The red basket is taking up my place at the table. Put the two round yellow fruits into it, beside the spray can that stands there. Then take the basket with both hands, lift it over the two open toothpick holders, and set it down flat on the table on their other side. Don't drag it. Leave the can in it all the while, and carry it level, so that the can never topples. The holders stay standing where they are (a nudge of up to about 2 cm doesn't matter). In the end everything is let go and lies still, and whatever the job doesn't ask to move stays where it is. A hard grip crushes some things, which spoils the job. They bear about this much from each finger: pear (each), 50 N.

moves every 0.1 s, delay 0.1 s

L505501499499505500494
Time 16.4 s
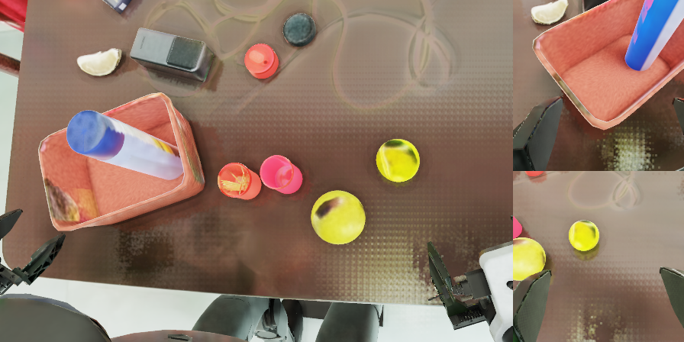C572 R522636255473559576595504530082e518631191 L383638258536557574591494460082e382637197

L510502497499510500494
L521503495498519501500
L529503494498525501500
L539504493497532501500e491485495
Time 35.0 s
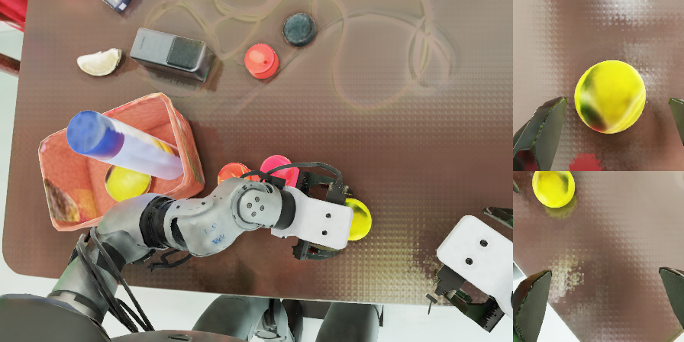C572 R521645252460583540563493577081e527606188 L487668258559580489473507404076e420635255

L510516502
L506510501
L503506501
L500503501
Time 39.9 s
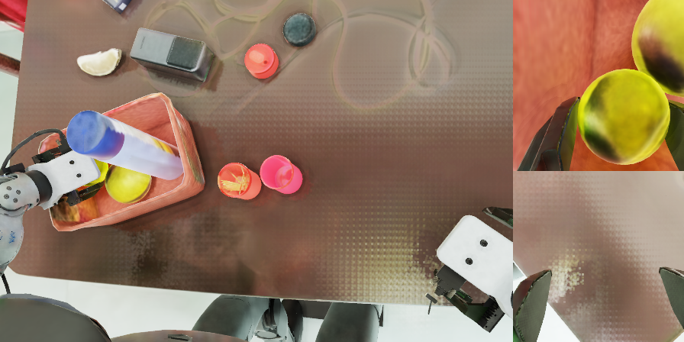C572 R521645252460583540563493577081e527606188 L386664282513591540533534412056e369616221

L496517496495498504490
L496512496496499502490
L497506497497499502490
L497503497
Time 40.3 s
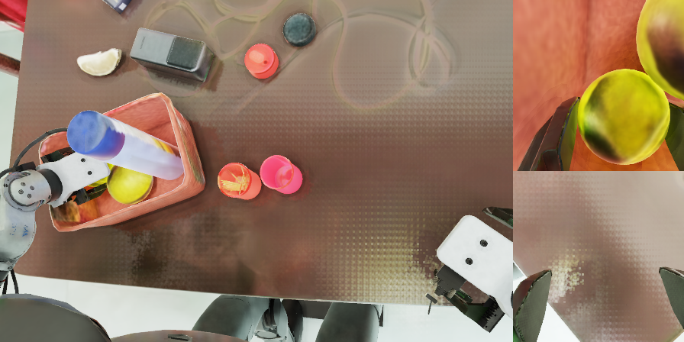C572 R521645252460583540563493577081e527606188 L385669282509593536534531411056e370617223

L497500498
L498499499
L498499499
L498498501
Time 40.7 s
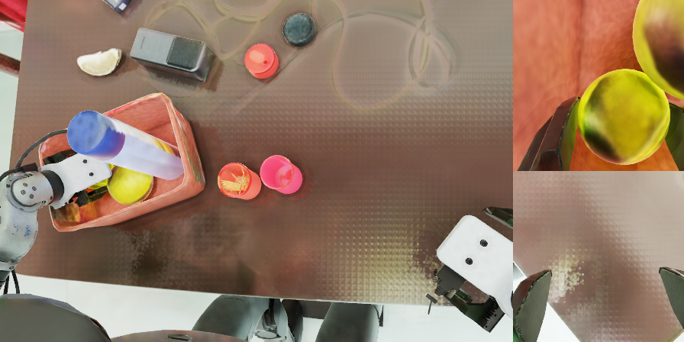C572 R521645252460583540563493577081e527606188 L385669281509593535534530411056e370617223

L498498501
L498498501
L498498501
L498499501
hold
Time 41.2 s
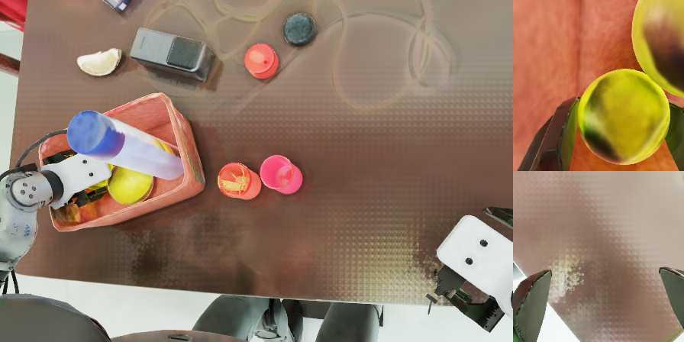C572 R521645252460583540563493577081e527606188 L385669281508593535534530411056e370617223

hold
hold
R490499502502496502460 L499500501501500500514
R480497504504492504460 L499500500500500500510
R461495506507484509464 L499500500500500500507
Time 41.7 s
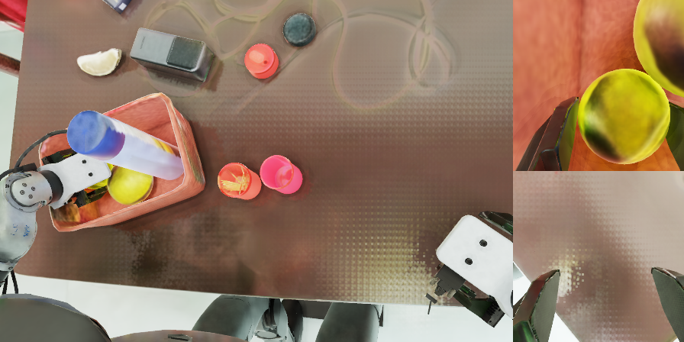C572 R519644253459581541561492579049e527606189 L384669282508593536534531411065e370617223

R446494508508479512484
R431495510508474515494 L501493498500499498500
R422496509507472516500 L501485497500497496500
R421498507504473514500 L501472494501495493500
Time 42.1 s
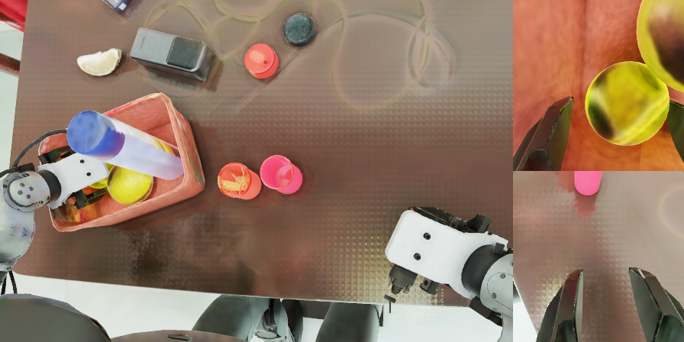C572 R498641258437570535538487592033e529608196 L384667281508593536535531412065e369616222

R424500504501475513500 L503463493501495491500
R433503501498480510500 L506453489503496487500
R441506499496483508500 L510446487505497483500
R441510497494485506500 L513450482506501479500
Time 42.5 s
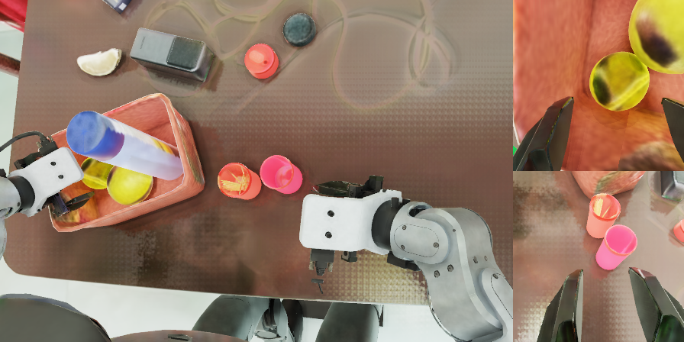C572 R476639263423561522514483598033e531608211 L384656277516592535543526413065e369614218

R439513497493484503500 L516456479506505478500
R433517497492483500500 L520472474505511477500
R431519500494483496500 L522483470504515476500
R432519503495485493500 L521494472502516479500e507510477
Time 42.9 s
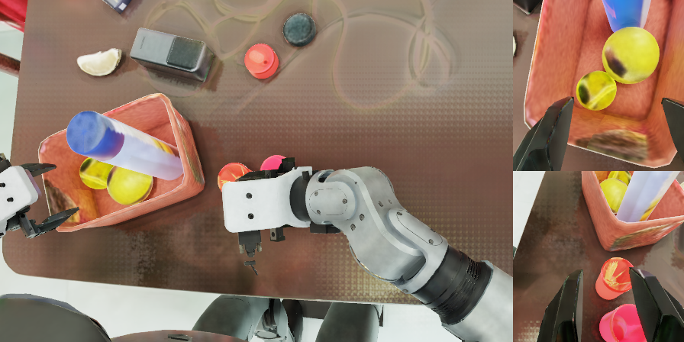C572 R452638265416554503494486599033e524617232 L389644269541583538544518412065e370618209

R435519505497487491500 L518500476501515482500e505502481
R447516505499490491500 L516503481500512486500
R456514505500492491500 L514503486501510487500
R469510505501494493500 L510503490499506492500
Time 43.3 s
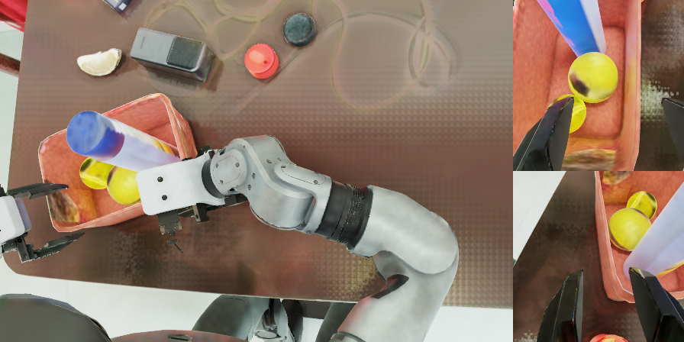C572 R429642267420558487478490597033e506622251 L394643262561573531533513406065e371620203

R474507504502495494500 L506503494498503495500e498489495
R486503503502497496500 L504502496498501497500e498487495
R492499500503497498500 L504500498
R498498500503498499500 L504498500501500497500
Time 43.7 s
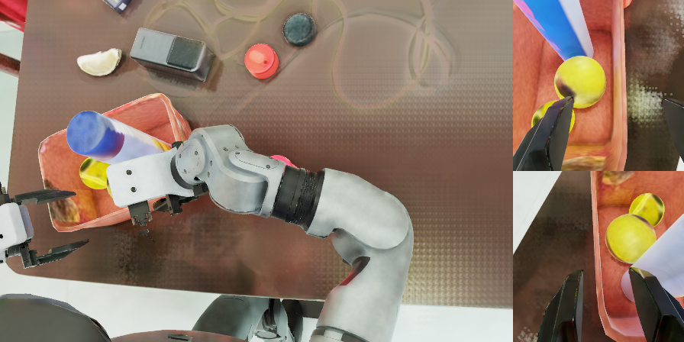C572 R422646268424563484474493596033e497621255 L395644260565571528529510405065e371619201

R497496499503497500500 L503499499
R497496499503497500500 L502500498
R497496499503498500500
R498497499
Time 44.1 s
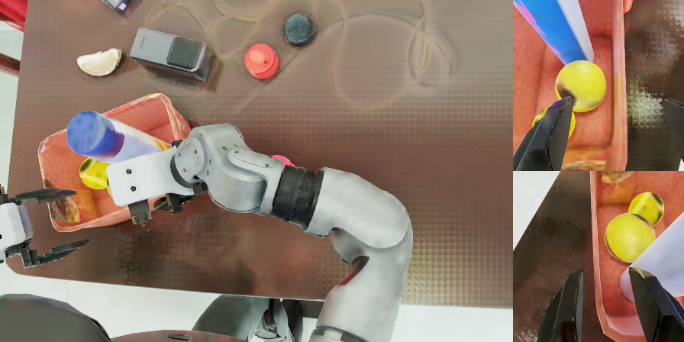C572 R422645269424563484473492596033e496620255 L396644260566570527529510405065e371619201

R498498498
hold
hold
hold
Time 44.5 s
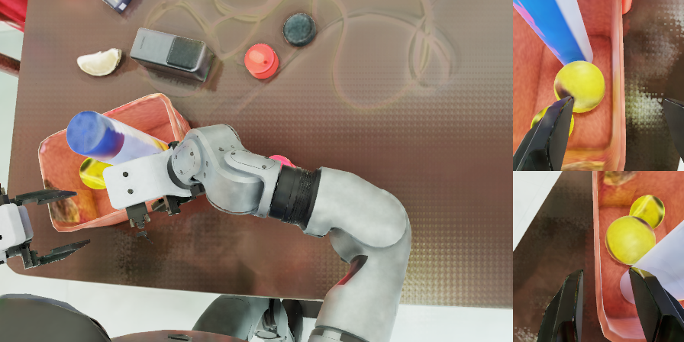C572 R421645268424563484472491596033e496620255 L396644260567569527529509405065e371619201

hold
R498506500 L500507501500500500467
R496511500 L501514501500500499467
R493520500 L503524502500500499479
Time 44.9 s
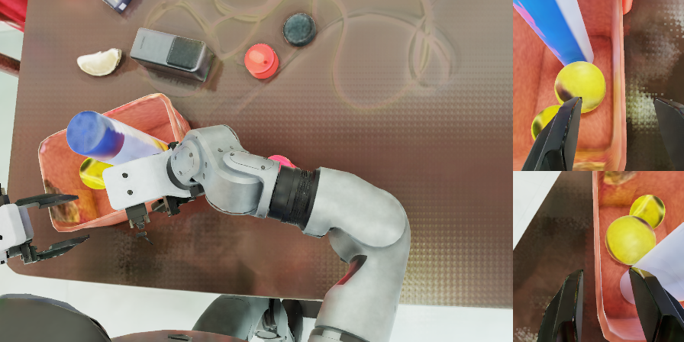C572 R421646268424563484472491595033e496621255 L396645260567569528529510405045e371619201

R492526500 L504530503e500500501
R492526499 L506530502e499499502
R493523499 L506527501
R496515499 L504517501
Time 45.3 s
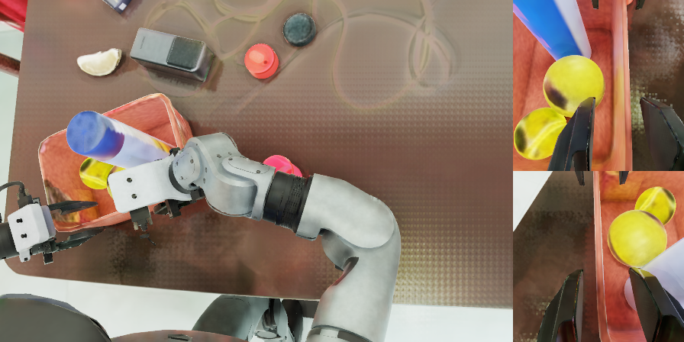C572 R418654267424563484472491596033e493624254 L398654261568568528530510405033e372620201

R499508500 L501510500
R501503500 L500504499
R501502499 L500502500
R500502499
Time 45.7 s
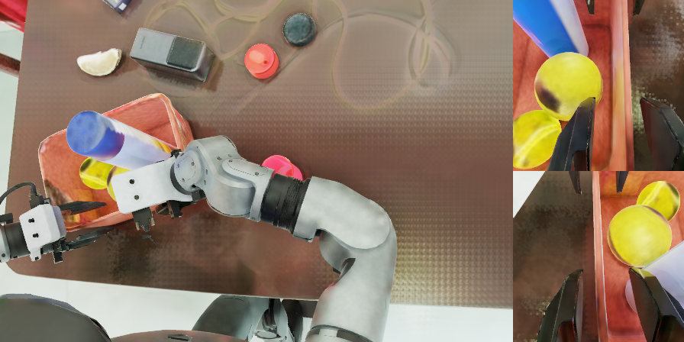C572 R417655268424564484472490596033e493625254 L399656261568568528530509405033e372620201

R501502499
R501501499
hold
hold
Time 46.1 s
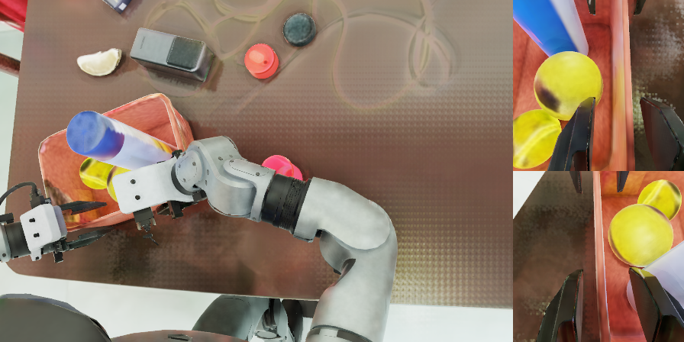C572 R417656267424563484472491596033e493626253 L399656261568568528530509405033e372620201

hold
hold
R500500500500500500467 L500500500500501500467
R500500500500500500467 L500500500500500500467
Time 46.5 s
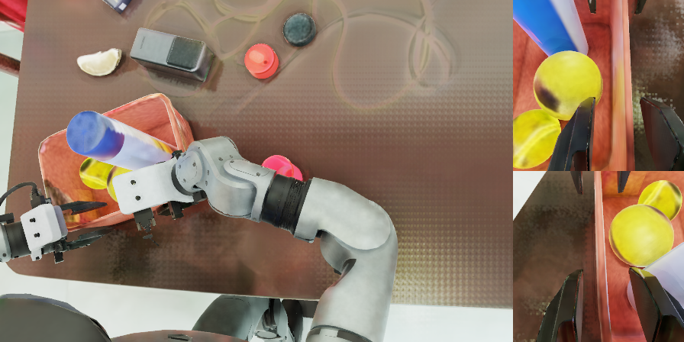C572 R417656267424563484472491596020e493626253 L399657261568568528530509405019e372620201

R500500500500500500481 L499500500500500500481
hold
hold
hold
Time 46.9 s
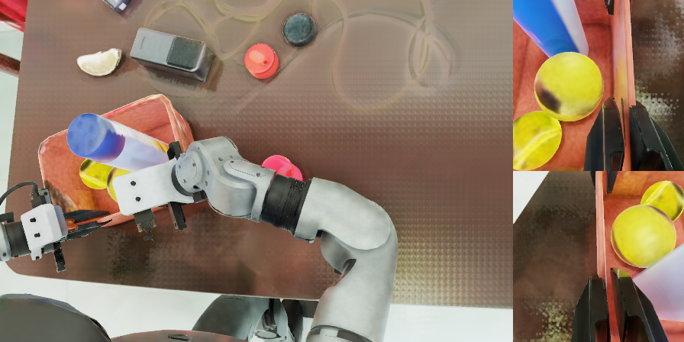C572 R417656267424563483471491595005e493626253 L399656261568569527528510405005e372620202

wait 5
R500495502 L500495501
R500489502 L500489501
R500481506500503500496 L500481506500502500496
R501474511501504500496 L500474513502503500496
R502476518501507500496 L500476520502507500496
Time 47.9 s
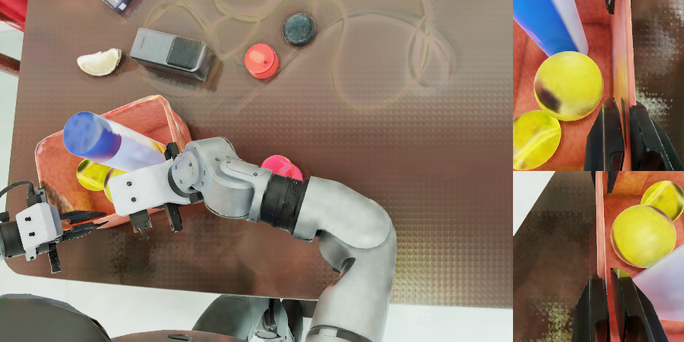C572 R417652267424563484473493596005e492624254 L398653262567570524527508404005e371618204

R503480521501509500496 L501481525502508499496
R508481524501511500496 L506482528502510499496
R512479524501512500496 L511481529501511498496e495474538
R518473523501512500496 L517475527502511498496e498468537
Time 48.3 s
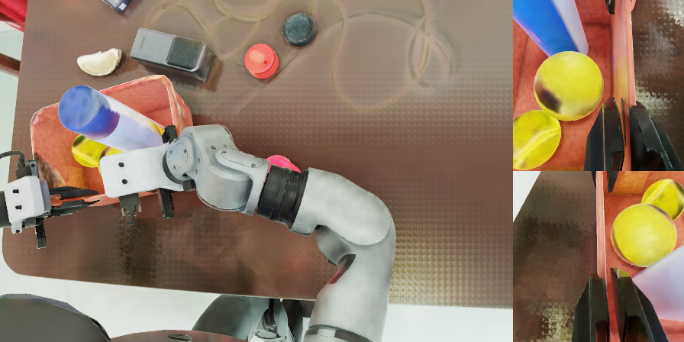C572 R419646274423563492484493598005e493621255 L400647270569571516515508401005e369612215

R521469521501512500496 L521471525502511498496
R525469516501510500497 L524471519501509497496
R525471513501509500497 L525473515501507497496
R528477507501508500497 L528480507499506496496
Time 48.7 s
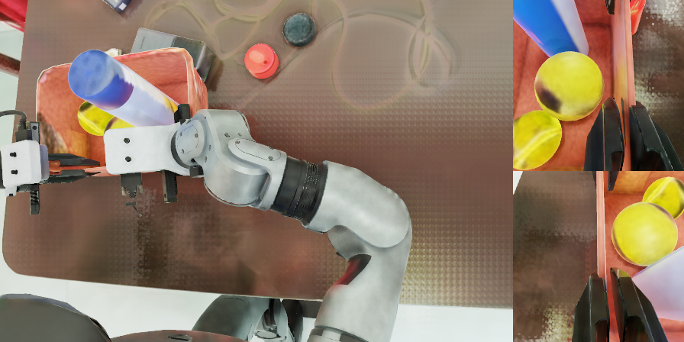C572 R427637279423563502496492600005e498618256 L407637278570571509503510401005e370604227

R531480503500507500497 L531484504498506497496
R540482498501508500497 L541486499499507499495
R548483494501508500497 L548487495500508500495
R555488487502508501497 L555491490501508500495
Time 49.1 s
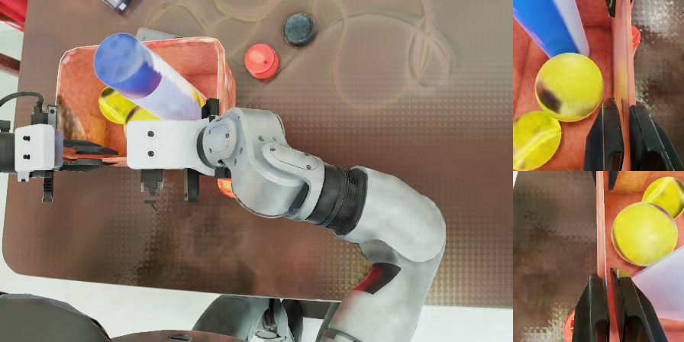C572 R438633278424564507503493600005e506616252 L418633278573569503497508400005e371607233

R557490484503508501497 L558494487502508501495
R559492484503508501497 L560496486502508501495
R559491486503508500497 L561496488502508501495
R558492490503508500497 L560497492502509501495
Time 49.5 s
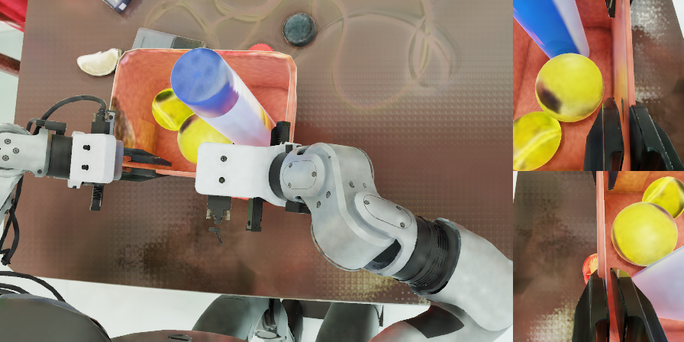C572 R461632270425564514514494599005e522617236 L441632272572569494486507401005e379611245

R557491493504509500497 L559496496503509500495
R558490497505509501497 L559495500503509500495
R559488500507510500497 L561493504504510499495
R561487505508510500496 L563493508505510499495
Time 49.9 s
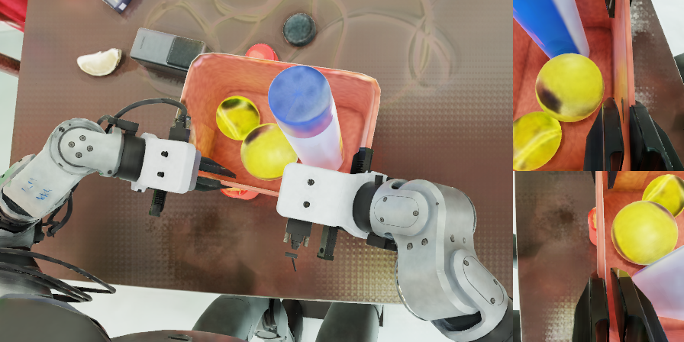C572 R481633264426564521526499597005e530616217 L462633269570569484474503403005e394613259

R562487507508511499497 L564493510506511498495
R560491507508510499496 L562496511505510499495
R557494506507510499496 L559499509505510499495
R547500504506508499496e500496484 L549504507505509499495e546498503
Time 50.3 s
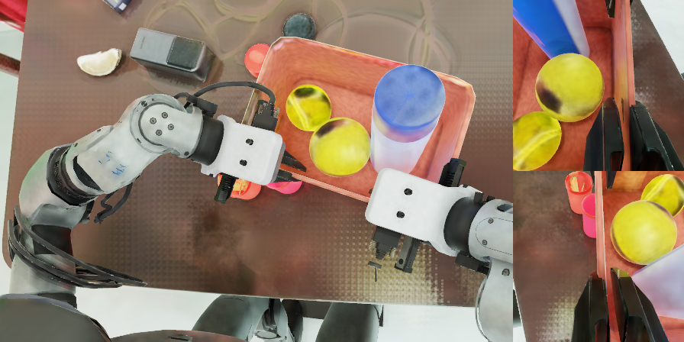C572 R501633264431565532538496592005e530616206 L483633271569569477464505407005e412612265

R539503504506507500496e501493487 L540507506505508499495e539501499
R525507504505504500496 L526511505504505499495
R515509505505502500496 L516513504505504499495
R506519504504501500496 L508522502504503500495
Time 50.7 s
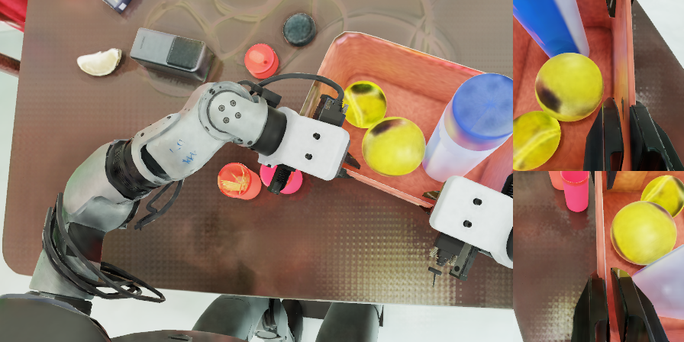C572 R511637263433565536544494590005e530616202 L493637271568568473458506409005e423614264

R503528503504501500496e498504495 L504530500504502500495
R501533503503500500496e498503496 L502534500504502501495
R501532504504500500496 L502533501505501501495
R501525505504500501496 L502525502505502501495
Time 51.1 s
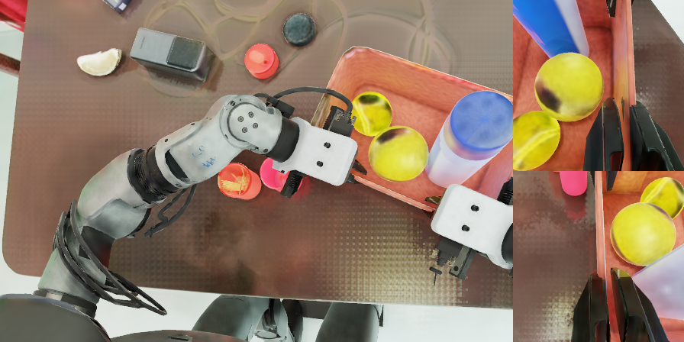C572 R512650263433565537544494590005e529619201 L494650271568568472458505409005e423621262

R501518504503500500496 L502519501505502500495
R502509505503500500496e501498503 L502510502505502500495
R502505505503501500496e502495502 L502506501504502500495
R501502504 L502502500503502501495
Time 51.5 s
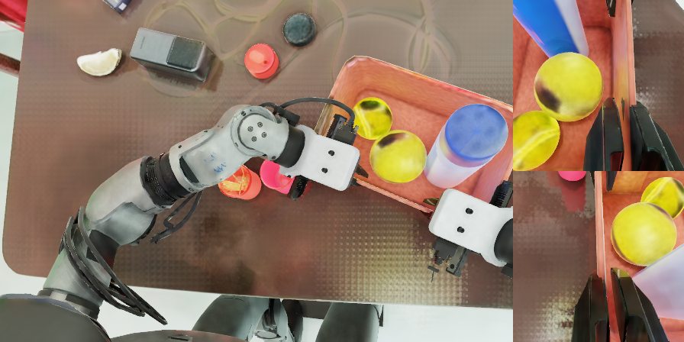C572 R512656264433564537543492590005e528621201 L494656271569567473458507409005e422624261

R501500503 L502500500503502501495
R501500502 L501500500503502502495
R501500502 L501500500503502502496
R501500502 L501500500503502502496
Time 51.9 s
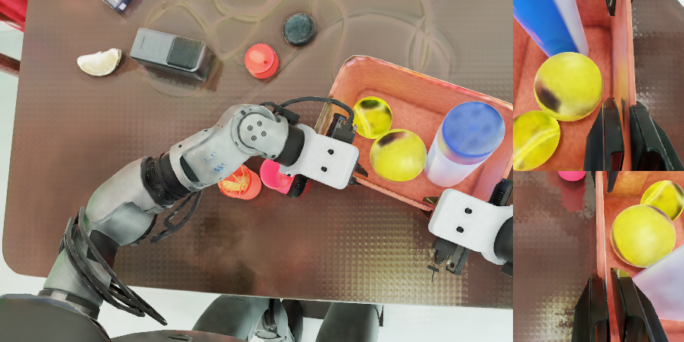C572 R512656264433564538543491590005e528620201 L494656272569567473458507410005e422624261

R502501501 L501500500503501502496
R502501501 L501500499503501501496
R502500501 L501500499503501501496
hold
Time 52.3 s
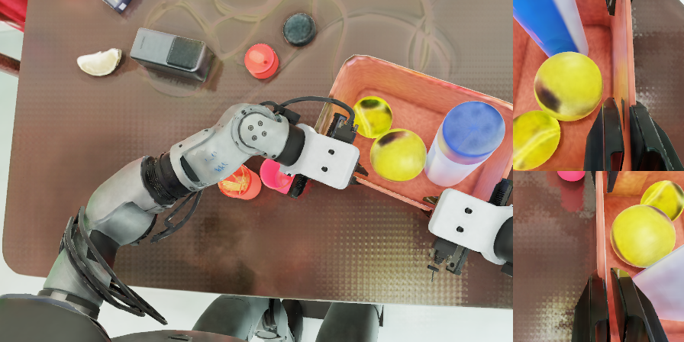C572 R512656264433564538543491590005e528620201 L494656272569568474458508410005e423624261

hold
R502500501
R502500501500502501528 L501499499502501501528
R502500501500502501528 L501499499502501501528
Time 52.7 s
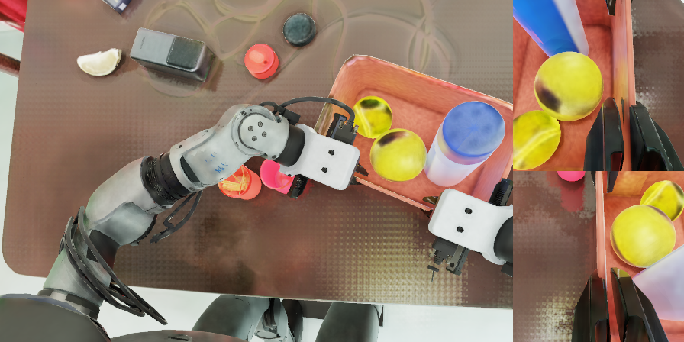C572 R512656265434564540544490589008e528620201 L494657272569568475458508409008e423624261

R499500497498499501520 L502497497501503500520
R497500495498497501500 L503495498502503499500
R500495495 L499485500
R502490496e504486498 L495477502
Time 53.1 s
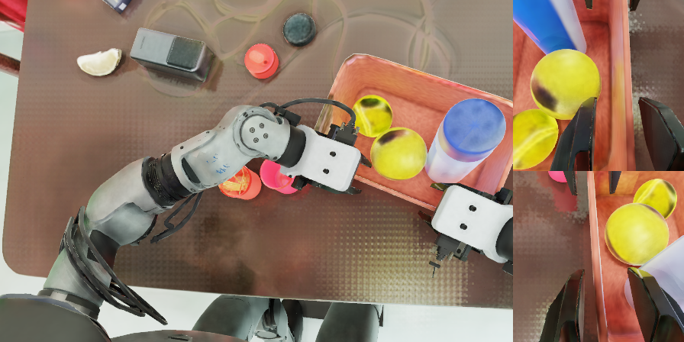C572 R513656265434563540545491589031e529619201 L494656272568569475457509410031e422623262

R507479494500500499500e505479494 L488463503
R510470493 L482454506
R511467493503501500500 L477459506
R512468493503501499500 L475468504497500499500
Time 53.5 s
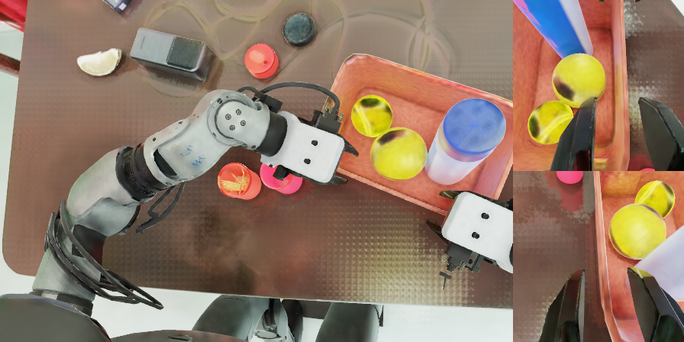C572 R516648261434564540546492589031e530613199 L488643275567570476457511410031e417618264

R511473493503502499500 L463479502497499499500
R510477493503502499500e500482491 L453482501498498499500
R509482493502502499500e500483492 L446487499499497498500
R508484494503501499500 L446489497499498498500e455505485
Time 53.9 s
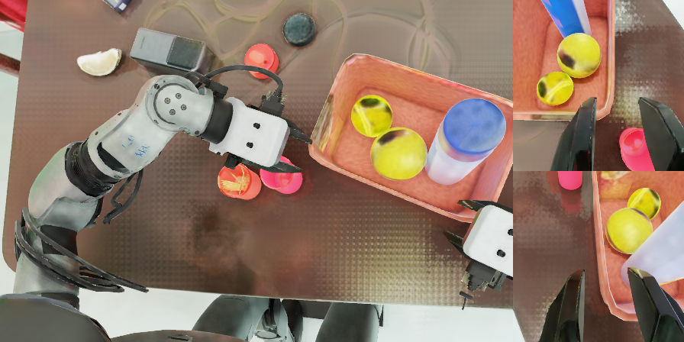C572 R519642257436565541547492588031e529609195 L472638277567570478460509409031e405615263

R507486497504501499500 L454490496499498498500
R506490497 L462490498
R505495497e500492497 L478492500
R503497499e500492498 L491495500
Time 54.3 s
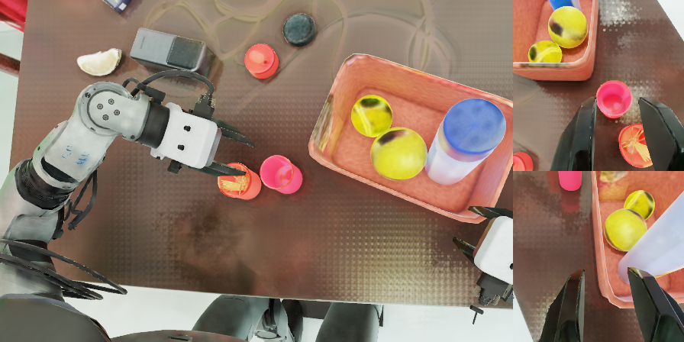C572 R520639256437564543548488587031e529606194 L459637276568570478462508408031e395616259

R502498500 L499496500
R501498502 L499498501
R502499500 L499498501
R502499500 L499498501
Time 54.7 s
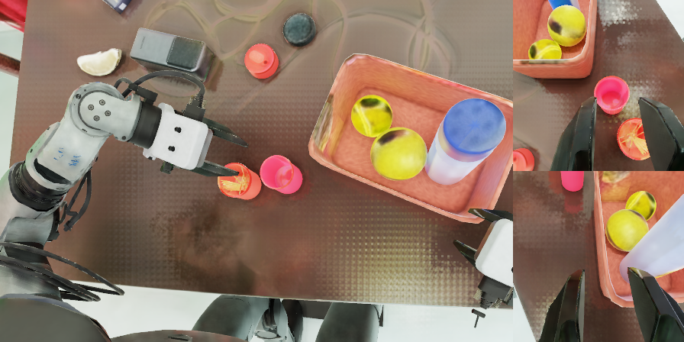C572 R521638256437564543547488587031e529605194 L458636276569569478462508408031e393616258

L499498501
hold
hold
hold
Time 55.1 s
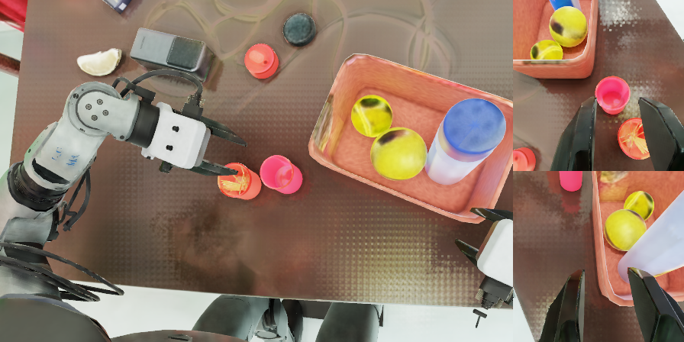C572 R521638256437564544548488587031e529605194 L458636276569569478462509408031e393616258

hold
hold
hold
hold
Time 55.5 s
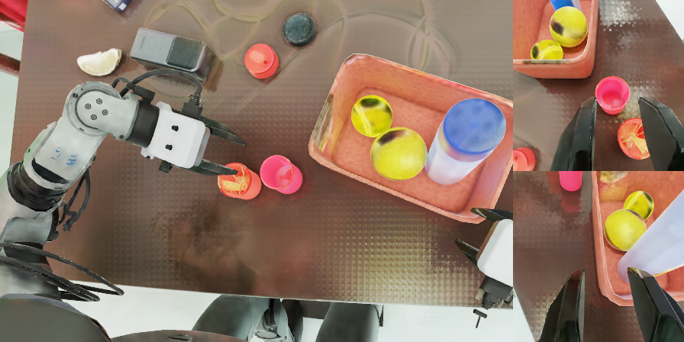C572 R521638256437564544548488587031e529605194 L458636277569569478462508408031e393616258

hold
hold
hold
hold
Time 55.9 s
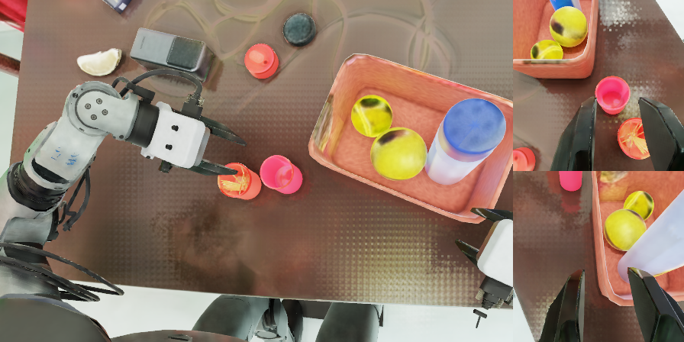C572 R521638256437564544548488587031e529605194 L458636277569569478462508408031e393616258

hold
hold
hold
hold
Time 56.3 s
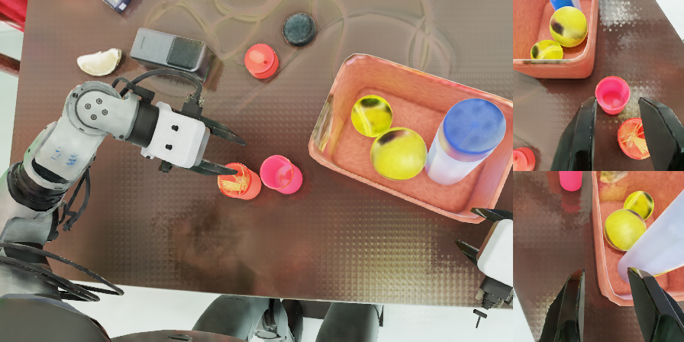C572 R521638256437564544548488587031e529605194 L458636277569569478462508408031e393616258

done
